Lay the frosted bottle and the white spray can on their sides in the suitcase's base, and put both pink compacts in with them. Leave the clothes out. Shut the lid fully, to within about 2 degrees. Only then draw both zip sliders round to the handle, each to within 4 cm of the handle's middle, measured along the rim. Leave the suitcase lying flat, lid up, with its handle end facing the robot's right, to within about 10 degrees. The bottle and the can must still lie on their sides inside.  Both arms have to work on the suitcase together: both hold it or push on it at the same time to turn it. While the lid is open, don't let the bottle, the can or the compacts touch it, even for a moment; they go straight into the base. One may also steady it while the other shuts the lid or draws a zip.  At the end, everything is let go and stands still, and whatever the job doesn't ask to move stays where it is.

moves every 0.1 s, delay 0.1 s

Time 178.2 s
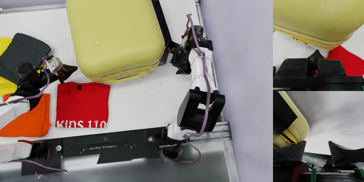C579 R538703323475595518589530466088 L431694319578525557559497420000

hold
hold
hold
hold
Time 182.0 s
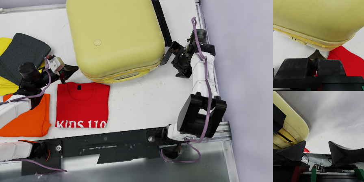C579 R538702321476595521580532449088 L432696320578526556559497419000

R492495496501510498500 L509492508503498500500
R492496496501511498500 L507492508502498499500
R492497493501513497500 L506492508502498499500
R489498490501515498500 L506492508
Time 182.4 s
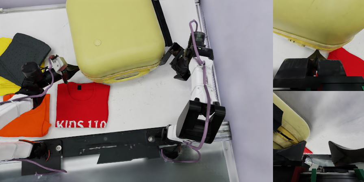C579 R537702320478595524575532442088 L434696320579526556558498419000

R487497489500514498500 L507492508
R486498488499513499500 L509491507
R483498486498514500500 L510490507
R480498484498517501500 L512489507
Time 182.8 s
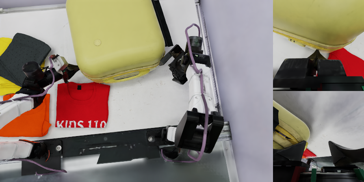C579 R536701318485595529566531431088 L434697321578527557559498420000

R476498482498519501500 L512489506502500498500
R474497481498520501500 L512488505503500498500
R473497482498519502500 L512487504503501498500
R472497483498518502500 L512487504503501498500
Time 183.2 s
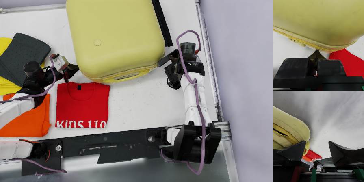C579 R532701313492595531552530420088 L434697322577528558561498421000

R471498484498518502500 L512486503503502498500
R471499484498516502500 L512486503503502497500
R477500486498512502500 L512486503503502497500
R479501487498509502500 L512486503503502497500
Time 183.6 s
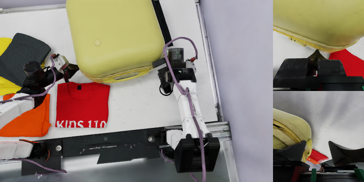C579 R525700310497594533537532413088 L434697322576529558562498421000

R481501488497507502500 L512486503504502497500
R479501489498504501500 L512486502504503498500
R479501490498502501500 L512486502504503498500
R480501491498501502500 L512486502504504497500
